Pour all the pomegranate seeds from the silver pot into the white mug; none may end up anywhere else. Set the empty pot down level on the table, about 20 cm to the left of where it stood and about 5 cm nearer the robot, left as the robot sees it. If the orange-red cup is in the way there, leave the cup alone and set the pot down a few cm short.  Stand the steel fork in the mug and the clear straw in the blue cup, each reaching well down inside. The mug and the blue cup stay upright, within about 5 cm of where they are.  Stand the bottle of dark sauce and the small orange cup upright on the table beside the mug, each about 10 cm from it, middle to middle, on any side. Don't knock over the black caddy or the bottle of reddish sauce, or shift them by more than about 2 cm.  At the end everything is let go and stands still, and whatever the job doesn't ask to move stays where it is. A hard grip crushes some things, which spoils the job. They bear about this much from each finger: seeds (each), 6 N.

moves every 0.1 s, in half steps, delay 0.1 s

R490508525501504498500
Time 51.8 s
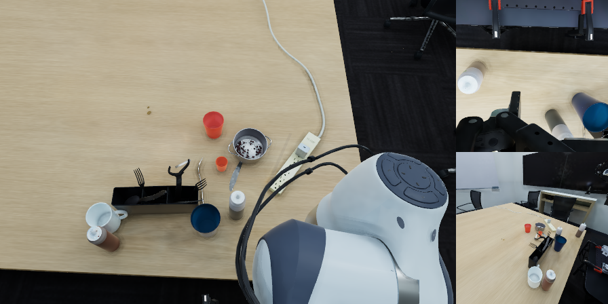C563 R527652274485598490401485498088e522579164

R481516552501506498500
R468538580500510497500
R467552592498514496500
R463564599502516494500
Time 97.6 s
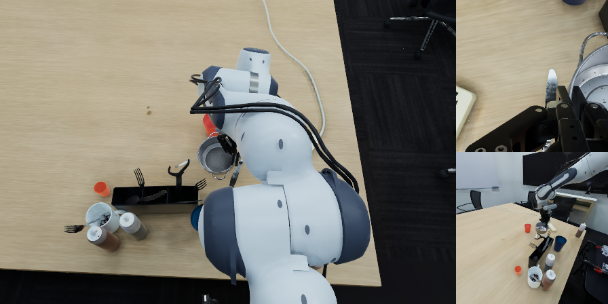C563 R501718356486586452404499528008e514603281

R474564513478518505492
R455530515490510502492
R434518518
R425514516
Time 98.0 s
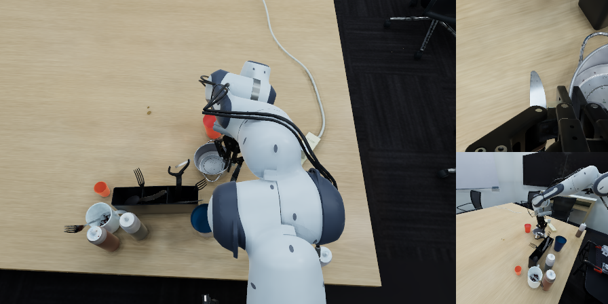C563 R492732358476579443407500538008e514624290

R429516514
R447516514
R459512513
R471504510
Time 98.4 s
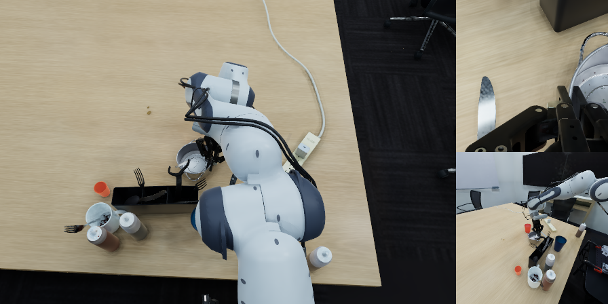C563 R479735360477579443407500538008e510629291

R478504508
R491502505
R497502503
hold
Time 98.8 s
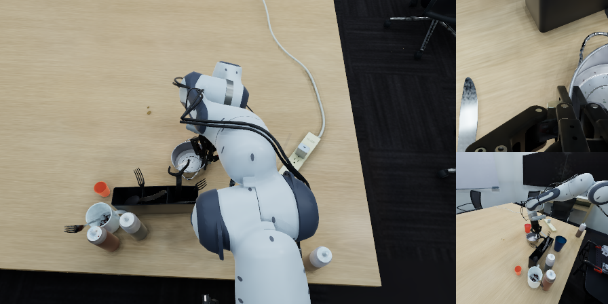C563 R477735360477579443407500538008e509632292

hold
R500502503500500500519
R500502503500500500519
R500502503500500500518
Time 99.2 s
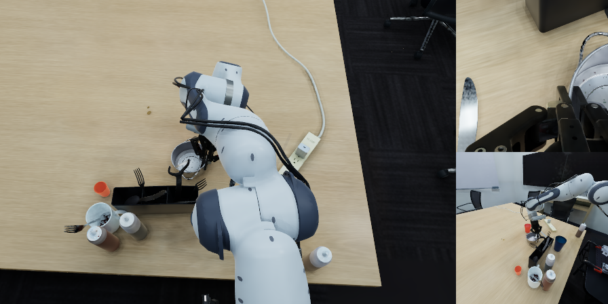C563 R477736361477579443407500538018e509632292

R500498500500500500509
R502470510
R507444516
R533424526516500493500
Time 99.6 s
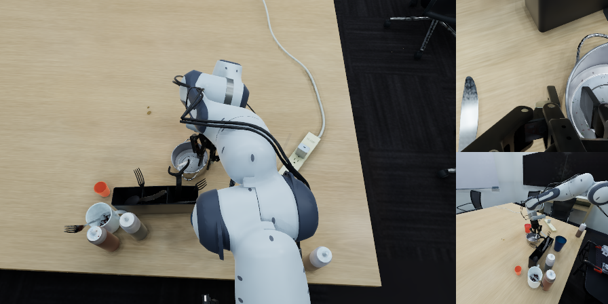C563 R477732362477579443407500538027e509630291

R558426530530502486500
R594456517542502480500
R612486511545502480500
R626522510548500479500
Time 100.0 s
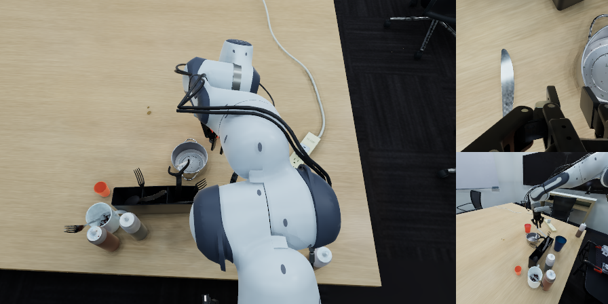C563 R495719369487594467408501540027e511607283

R623522510548500479500
R618520511548502479494
R615522508548502479494
R603526506542500480500
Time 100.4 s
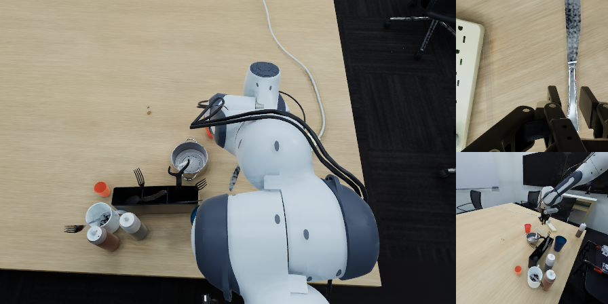C563 R518723372499600497409500542023e513593274

R590526506538500482500
R573522508530502486500
R568520509527502489500
R545522508520500491500
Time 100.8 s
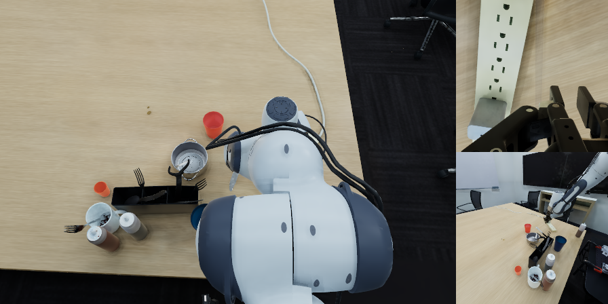C563 R538728374512596524410500543021e514592273

R531526507516498493500
R512516504507498495500
R503504503
R496496502
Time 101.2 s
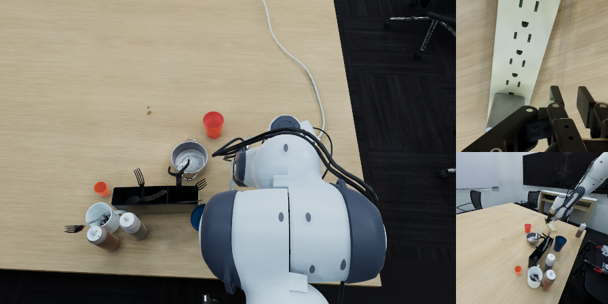C563 R542731375515594531410500543021e515594275

R497498500
hold
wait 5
R502524504
R504548511500502500500
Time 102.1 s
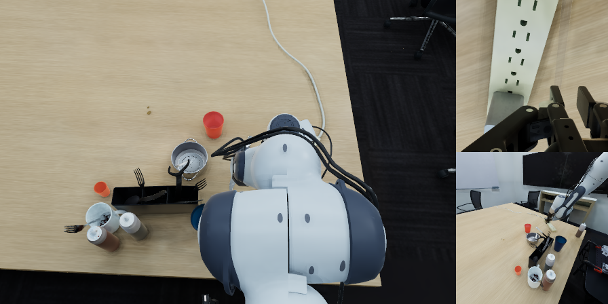C563 R542732374515594531410501543021e514596276

R504558514
R503546515
R501524508
R501516506
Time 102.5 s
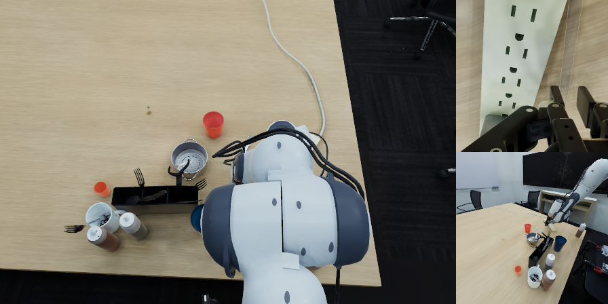C563 R543742377516594530410501543021e515602281

R500512503500502503500
R499508504
R500504503
R499506502
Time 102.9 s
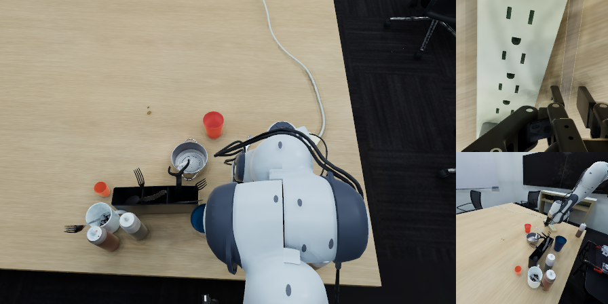C563 R543743377515594530410500544021e515604282

R499506502
R499508502
R500508500500500500495
R500510500500500500495
R500508497500500500481
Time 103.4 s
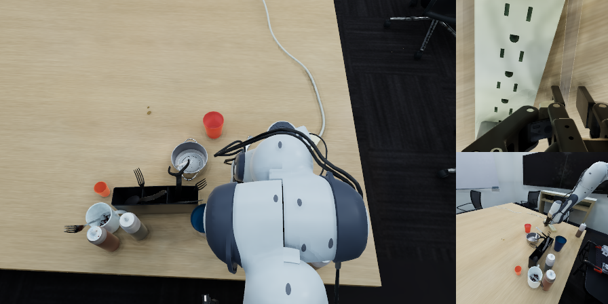C563 R543743378515594531410500544016e515604282

R501508496499500502485
R501510496499500502488
R504510495
R500498497
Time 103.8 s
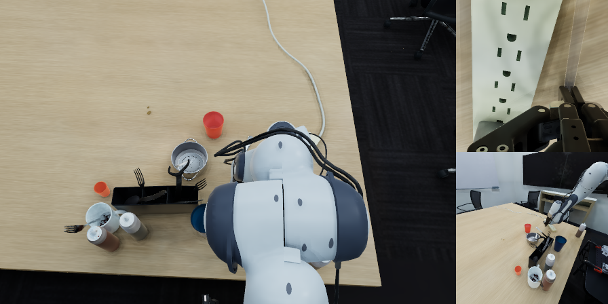C563 R543743378515594531410500544005e515604282

R496488499
R489468504
R485450509
R484446510
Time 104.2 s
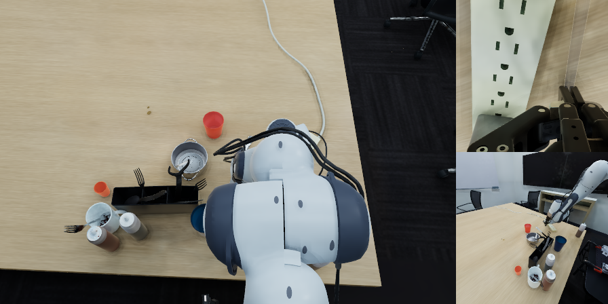C563 R542740379515594531410500544005e515602281

R487454507
R495476503
R497490500
hold
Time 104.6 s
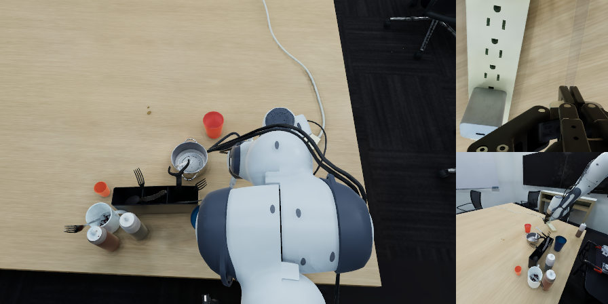C563 R540733380515594530410500544005e513598278

hold
R499496502
R499496502
hold
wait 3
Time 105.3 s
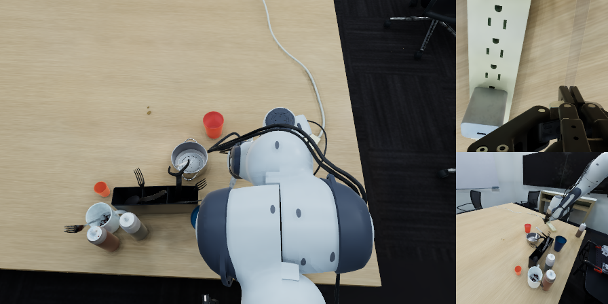C563 R540733380515594531410500544005e514596276

hold
R493472499496504505496
R487444500492508509496
R472410487486512517496
R465402474482514522496
R450402454479518526496
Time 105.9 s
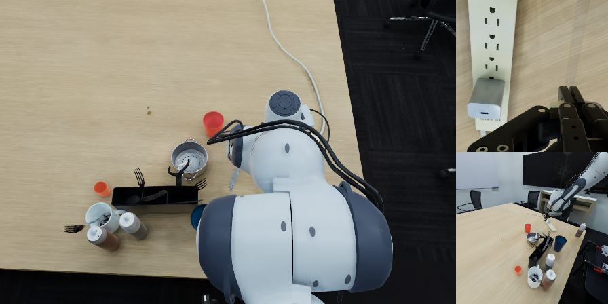C563 R535717378507597522415494552005e515588269

R442400445479520529496
R432402437479518529496
R432406434480518528496
R429414429479520526496
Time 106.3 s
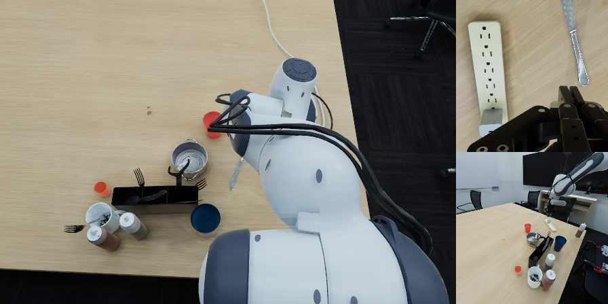C563 R521696365489599507425487565005e517577255

R427416428480520528496
R425418424479518529496
R425422421479518529496
R422428418479520529496
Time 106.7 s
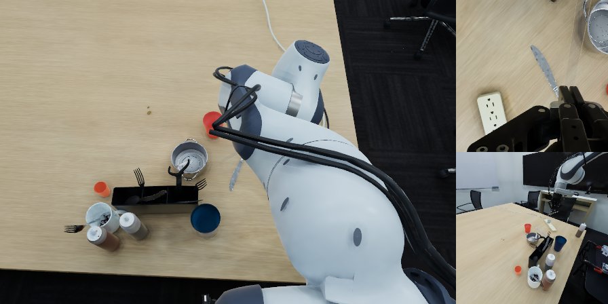C563 R508681351472596496437485576005e519570244

R420432417480520528496
R417442412480520528496
R414450409480520528496
R411476407482520529496
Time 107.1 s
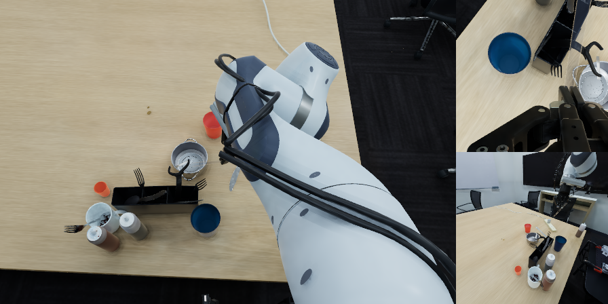C563 R491667333452587487453487587005e520566230

R412496405482520529496
R426550419482520529496
R442588438483520527496
R468620466481520526496
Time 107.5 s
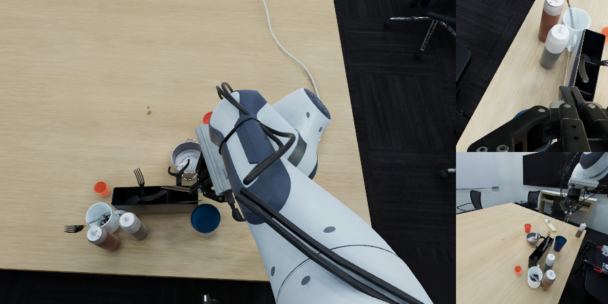C563 R473674312431571483470494595005e521565224

R483622486483520527496
R502608507488514521496
R512600507493508515496
R516578513498504506496
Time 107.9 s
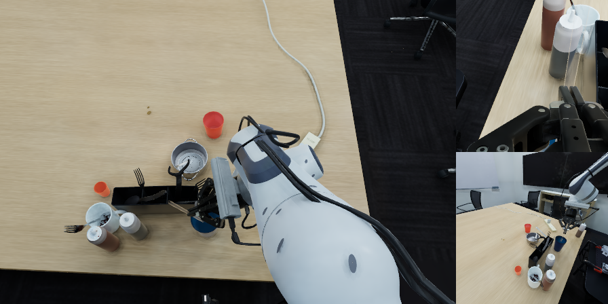C563 R473695310421559484480500598005e519568238

R516570513
R515558510
R512550507
R509536508
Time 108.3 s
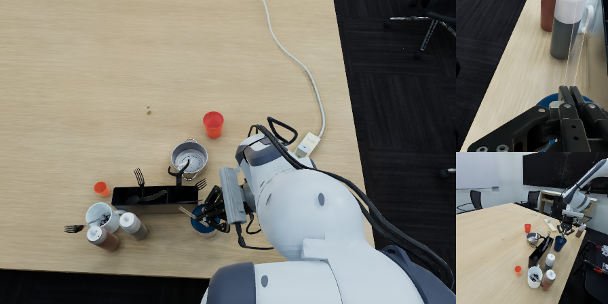C563 R476711311420558484481501598005e517574252

R506526508
R502512507
R501504506
R501500506
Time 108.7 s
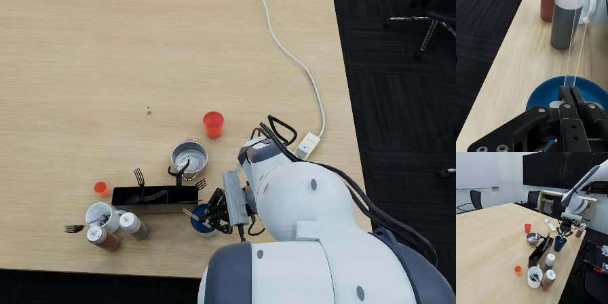C563 R477714311420558484481501598005e517576255

R501500506
R499500504
hold
hold
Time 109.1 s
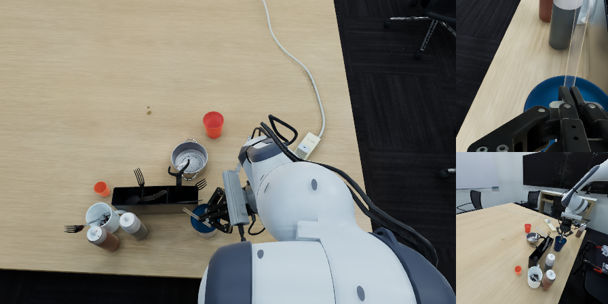C563 R477714311420558485482500598005e517576255

hold
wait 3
R500500500500500500521
R502500501500500500521
R500500500500500500519
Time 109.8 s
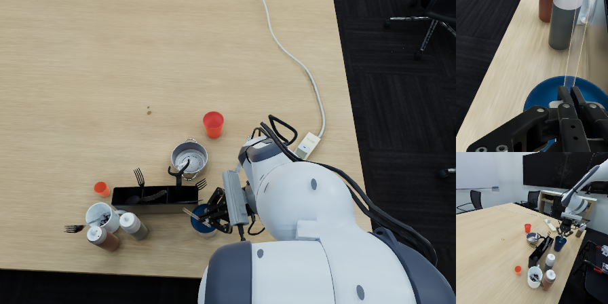C563 R477714312420558485482500598015e517577256

R500500500500500500510
R516484503
R532468505
R545450508
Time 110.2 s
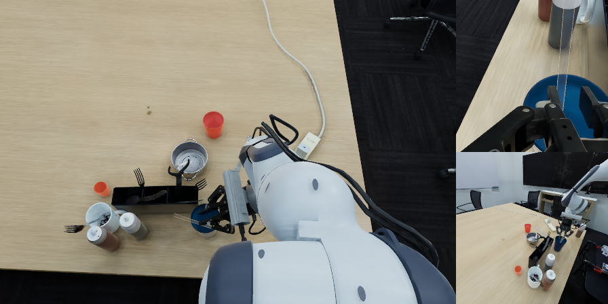C563 R480712313420558485482500598025e518576254

R545448505
R537458505
R533466504
R527472501
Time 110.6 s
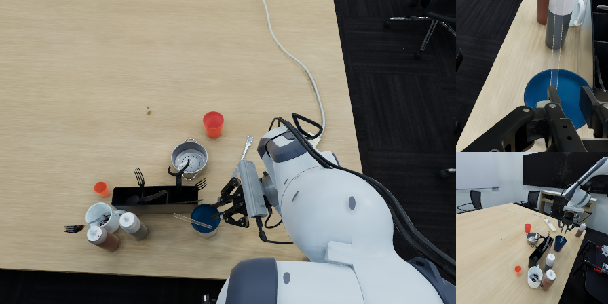C563 R488703314420558485482500598025e521573249

R523476500
R511486499
R504494498
hold
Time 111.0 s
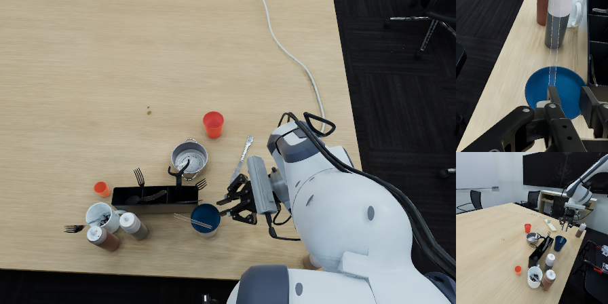C563 R491700315420558485482500598025e522572247

hold
hold
hold
hold
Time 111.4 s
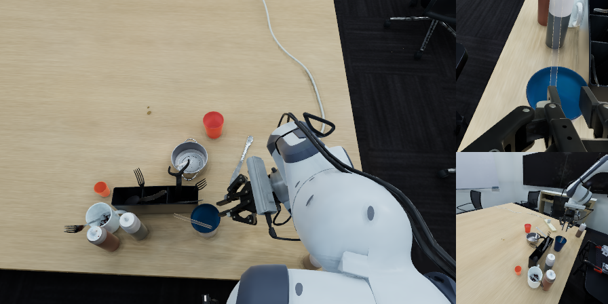C563 R491700314420558485482500598025e522572247

hold
hold
hold
hold
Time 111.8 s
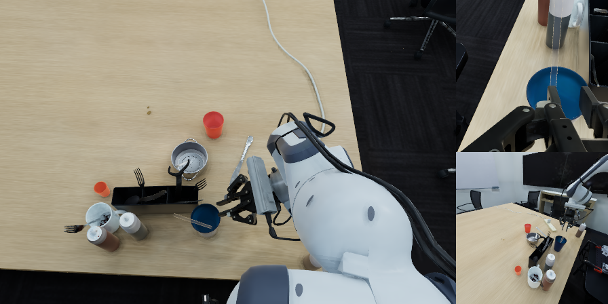C563 R491700314420558485482500598025e522572247

hold
hold
hold
hold
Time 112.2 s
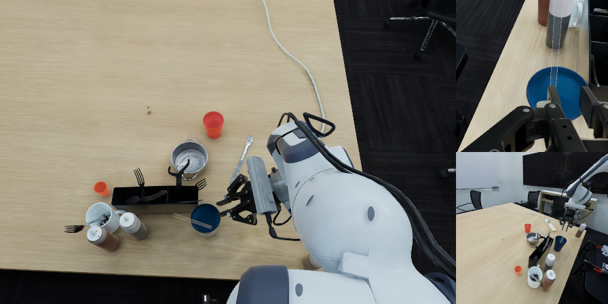C563 R491700314420558485482500598025e522572247

done
